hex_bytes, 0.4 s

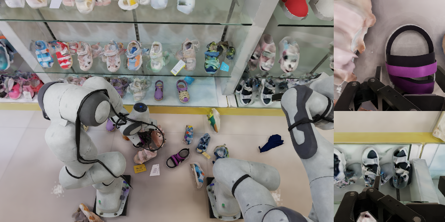R 547 693 510, 2 88 48, -100 0 3, 88. L -152 1090 480, -7 99 -8, -69 1 73, 80. Camera 1108, 0 84 54, 100 0 0

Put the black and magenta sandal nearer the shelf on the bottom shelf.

8008008008008008000008087FF7F8800800800155
